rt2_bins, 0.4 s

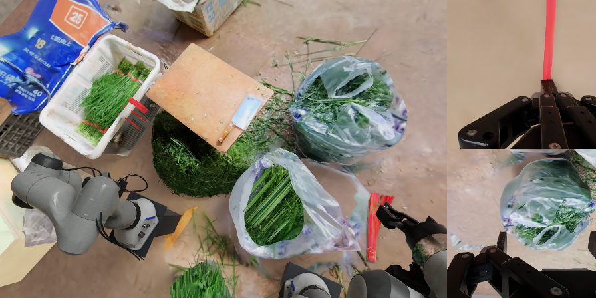R 344 -446 788, 48 -1 -88, 0 100 -1, 88. L 17 764 13, 0 0 -100, -100 1 0, 1. Camera 213 -133 1444, 19 25 -95, 37 -91 -17

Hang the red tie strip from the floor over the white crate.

0 128 128 128 128 128 128 0 125 127 169 128 128 128 255
